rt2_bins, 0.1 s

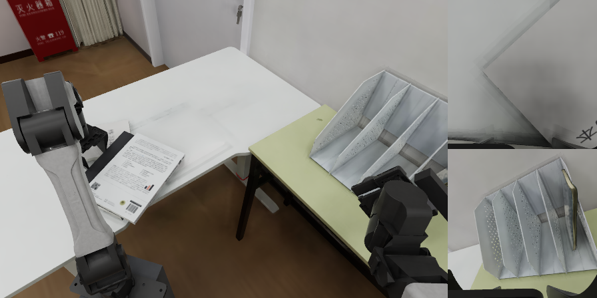R 303 -237 197, 92 -30 -26, -39 -79 -48, 59. L 321 519 17, 2 17 -98, 99 -14 -1, 74. Camera -119 -4 716, 64 17 -75, 27 -96 2

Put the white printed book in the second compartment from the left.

0 128 138 128 138 125 131 54 125 122 128 127 128 132 0
